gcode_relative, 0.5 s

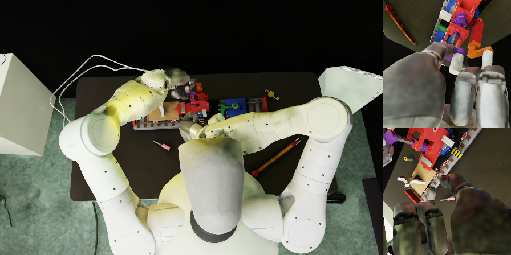R 372 32 254, 65 -14 -75, -21 -98 0, 17, tips -30 -83 197, -26 -104 195, -15 -76 99, 4 -80 92, 22 -87 79. L 510 43 247, -13 -30 -94, 92 -40 0, 15, tips -31 92 191, -30 115 191, -12 79 97, 5 80 91, 24 86 80. Camera 3 52 1301, 32 -1 -95, -7 -100 -1

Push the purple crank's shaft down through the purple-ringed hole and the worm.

T1 G91 G1 X0.0 Y0.0 Z0.0 A0.0 B0.0 C0.0 S20.1
T2 G91 G1 X0.7 Y-0.3 Z-6.7 A0.0 B0.0 C0.0 S0.0
